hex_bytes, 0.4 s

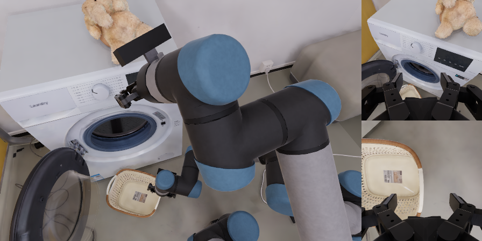R -101 1146 262, -13 99 3, 96 13 -24, 85. L -98 371 320, -49 70 52, 73 0 68, 63. Camera 1371, 0 85 53, 100 0 0

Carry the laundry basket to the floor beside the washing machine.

7C97F6817801803809004800800800800800800438
